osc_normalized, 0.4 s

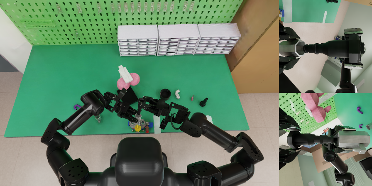R 403 -23 395, 35 93 4, -83 29 48, 45. L 348 11 277, -46 -85 -26, -82 29 49, 37. Camera 28 -7 1248, 45 0 -89, 0 -100 0

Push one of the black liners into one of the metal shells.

[-0.061, 0.019, -0.105, 0.014, -0.016, 0.001, 0.43, 0.000, 0.000, 0.000, 0.000, 0.000, 0.000, 0.55]
